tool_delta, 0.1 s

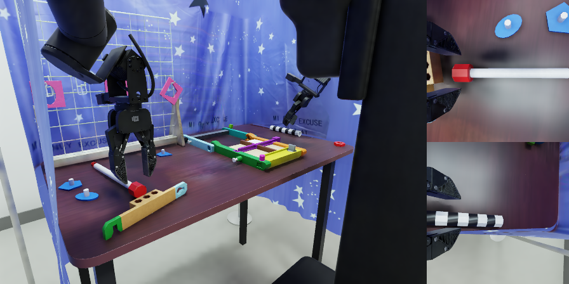R 357 224 1126, -34 86 37, 75 1 66, 46. L -181 227 518, 1 100 -3, 70 1 71, 54. Camera 281, 0 27 96, 100 1 0

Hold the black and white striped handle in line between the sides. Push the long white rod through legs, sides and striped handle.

R500500500500500500501 L501503500500500500501
